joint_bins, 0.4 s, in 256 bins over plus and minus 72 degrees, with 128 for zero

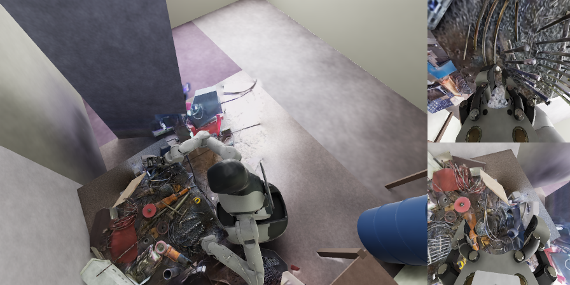R joints -18 -41 53 -109 -37 33 80, 562 -250 318, 80 10 -59, 12 -99 0, 121. L joints 94 -33 -83 -136 31 50 -71, 306 263 34, 35 -10 -93, 15 -98 16, 10. Camera 208 313 1713, -7 -45 -89, -99 14 0

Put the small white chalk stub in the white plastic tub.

128 128 128 128 128 128 128 255 110 142 130 127 134 129 118 0
